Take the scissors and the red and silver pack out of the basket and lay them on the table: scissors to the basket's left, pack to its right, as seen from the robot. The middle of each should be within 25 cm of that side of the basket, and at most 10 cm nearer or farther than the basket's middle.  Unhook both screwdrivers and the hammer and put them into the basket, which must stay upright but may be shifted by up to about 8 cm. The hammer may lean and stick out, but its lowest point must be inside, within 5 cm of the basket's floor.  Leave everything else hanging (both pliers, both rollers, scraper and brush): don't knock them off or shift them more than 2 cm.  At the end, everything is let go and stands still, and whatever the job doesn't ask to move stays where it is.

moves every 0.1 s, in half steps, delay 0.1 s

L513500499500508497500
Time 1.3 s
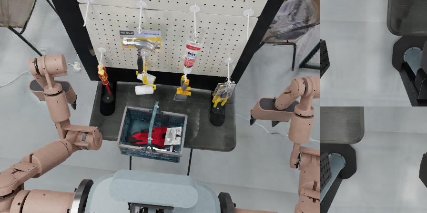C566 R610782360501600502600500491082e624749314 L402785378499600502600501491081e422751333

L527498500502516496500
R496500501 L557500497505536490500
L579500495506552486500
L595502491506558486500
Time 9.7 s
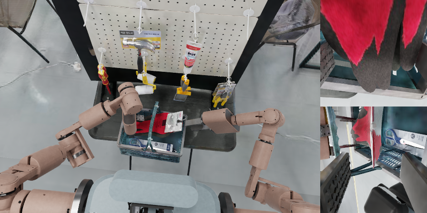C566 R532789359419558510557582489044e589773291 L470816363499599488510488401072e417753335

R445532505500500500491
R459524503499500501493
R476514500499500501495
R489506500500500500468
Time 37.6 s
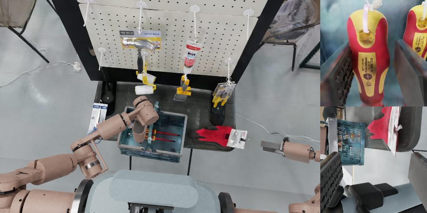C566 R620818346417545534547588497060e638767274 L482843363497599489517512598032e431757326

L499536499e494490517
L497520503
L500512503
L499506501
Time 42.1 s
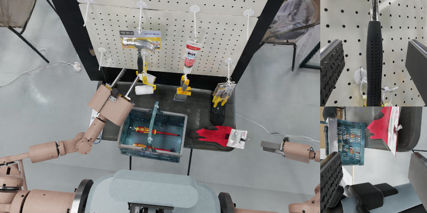C566 R620818346417545534547588497060e638767274 L476740396553466577584508446053e364763312

hold
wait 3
L507496507
L511494515
L520484531499500499494e533518494
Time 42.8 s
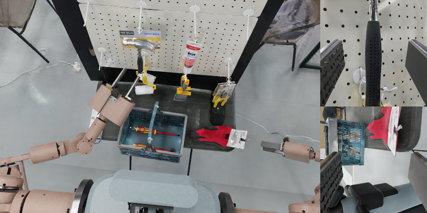C566 R620818346417545534547588497060e638767274 L477740396553466577583507445053e365764311

L528476548499500499494e547522498
L530472551500500497490
L531476545501500499492
L521482532500500500493e538510503
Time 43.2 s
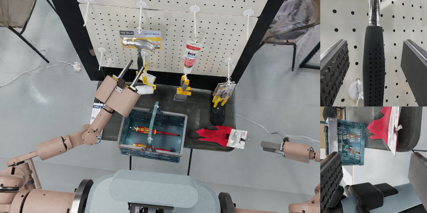C566 R620818346417545534547588497060e638767274 L483736405553466577583507445044e372767313

L513488520499500499495e532516490
L504494510500498497460
L503498503500500500460
L500500500500500500481
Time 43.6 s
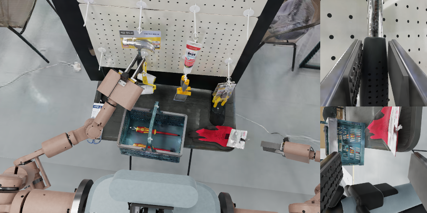C566 R620818346417545534547588497060e638767274 L485733409553465577584506446020e378768313

L500500500500500500481
L500500500500500500481
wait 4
L500496500
L497492500500500503490
L493486495500500506490
L489480488500500506490
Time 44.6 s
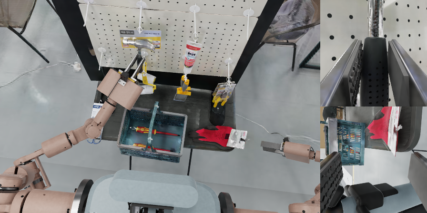C566 R620818346417545534547588497060e638767274 L485732409554467578583509446020e377769312

L489486467e497518462
L492494447e499524446
L515522443490518504490
L535546446478534509490
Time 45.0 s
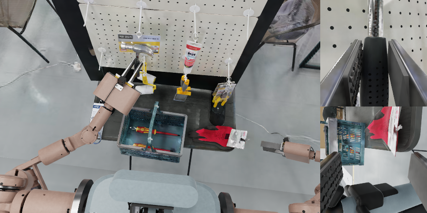C566 R620818346417545534547588497060e638767274 L484731401557469577582510443020e375770307

L542566454471546516490
L547576457467556517490
L513578467470550530490
L480578472477544543490
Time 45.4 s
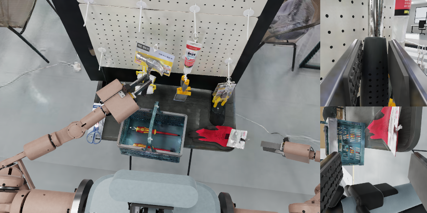C566 R620818346417545534547588497060e638767274 L493746390582492556556501417020e362761312

L437576479477540551490
L412570484478536556490
L390566487485530560490
L385562484489528559490e459394527
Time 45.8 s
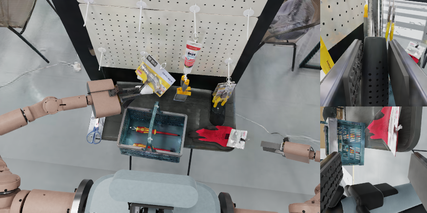C566 R620818346417545534547588497060e638767274 L480763384590533528529500404020e344734326

L376560484492524559490e474416516
L371558480495522562490
L366554479497522562490
L365554480497522562490e503448521
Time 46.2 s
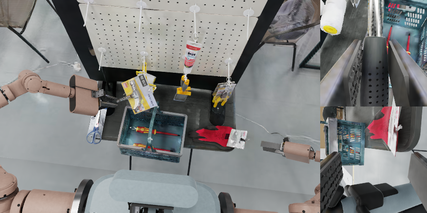C566 R620818346417545534547588497060e638767274 L453777378570571509510502401020e339715332

L396554482496520561490e532478538
L429554481496520561490
L492552483496518555490
L543550488498514554490
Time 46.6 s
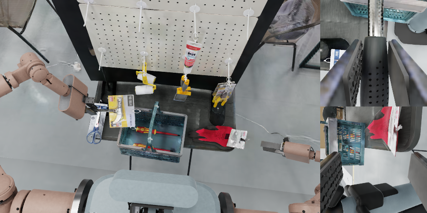C566 R620818346417545534547588497060e638767274 L432791373527596497496498400020e353710343

L588552487496516552490e709570585
L622552485497516549490
L624556481498512537490
L607558483500510527490e681556496
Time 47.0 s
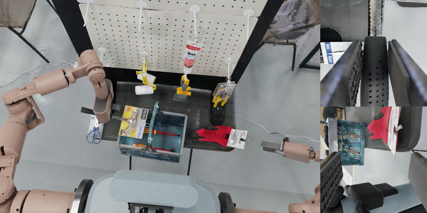C566 R620818346417545534547588497060e638767274 L452801371492600494488493401020e390719356

L587564482499504517490
L580568481500502508490
L573568485501502507490
L569568486500500508490e604538459
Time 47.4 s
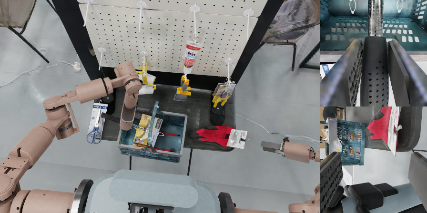C566 R620818346417545534547588497060e638767274 L465814369482598495488492401020e414727353

L553548487500500506490e579532462
L533530489
L520518492501502501490
L512510495
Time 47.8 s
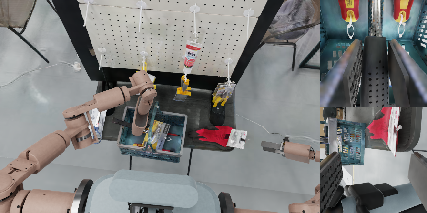C566 R620818346417545534547588497060e638767274 L473823367478598495488492401020e428732347

L506504497e513516485
Le509514489
hold
hold
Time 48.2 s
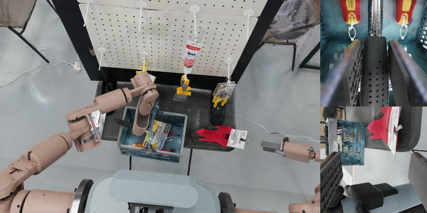C566 R620818346417545534547588497060e638767274 L474824368478597496488493401021e430734346

hold
L501500499499500501526
L501500499499500501526
L501500501500500500514
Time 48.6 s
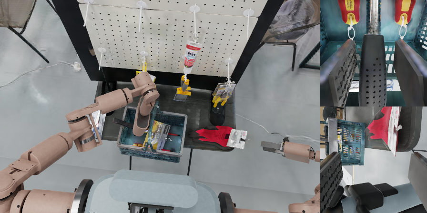C566 R620818346417545534547588497060e638767274 L474824367477597495488492401038e431734346

hold
hold
hold
L494490500
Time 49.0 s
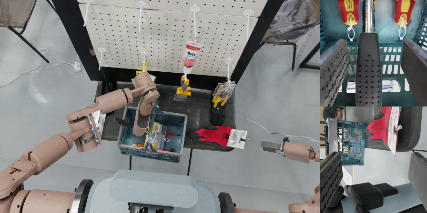C566 R620818346417545534547588497060e638767274 L475824367478597495488492401045e431734346

L490482501
L476460506
L466442507e461506511
L460432510500498497500e453506511
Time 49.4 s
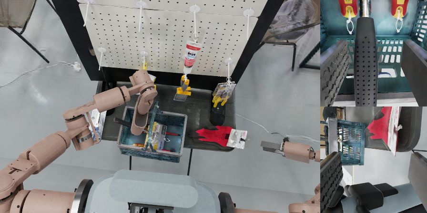C566 R620818346417545534547588497060e638767274 L472818367478597495487492401045e427733347

L460430507
L469434507498496472500
L479436506496492449500
L472444504497490446500e362546480
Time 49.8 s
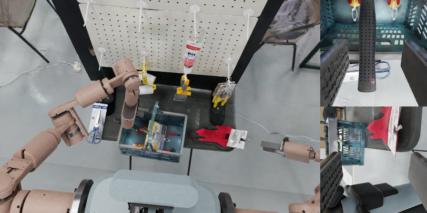C566 R620818346417545534547588497060e638767274 L466803368493600494488493401045e412735349

L477448502496492449500e381546468
L484466501497494464500
L486478502497494479500
L494490500499498490500
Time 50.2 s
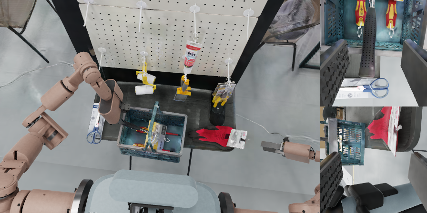C566 R620818346417545534547588497060e638767274 L463794369524597492491494401045e390742345

hold
hold
hold
hold
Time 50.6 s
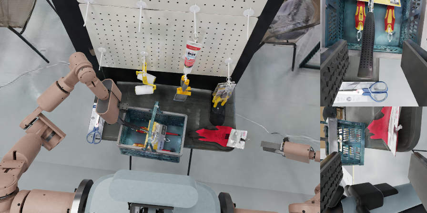C566 R620818346417545534547588497060e638767274 L463793369527596492491494401045e388743344

hold
hold
hold
hold
